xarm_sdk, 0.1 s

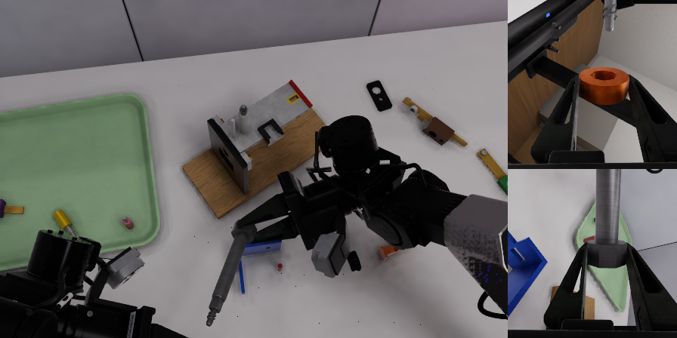R 288 23 126, -19 97 -18, 44 25 86, 30. L 126 118 191, -26 -85 -45, 10 -49 87, 38. Camera 71 47 912, 36 -5 -93, -14 -99 0
right.set_servo_cartesian([288.2, 23.3, 126.4, 101.9, -28.4, -174.6])
right.set_gripper_position(276)
left.set_servo_cartesian([126.2, 118.2, 191.0, 117.5, 12.3, -10.5])
left.set_gripper_position(348)

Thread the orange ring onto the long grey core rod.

right.set_servo_cartesian([287.8, 24.1, 126.0, 101.4, -28.5, -174.2])
right.set_gripper_position(0)
left.set_servo_cartesian([131.2, 112.4, 190.9, 116.9, 13.1, -10.6])
left.set_gripper_position(0)
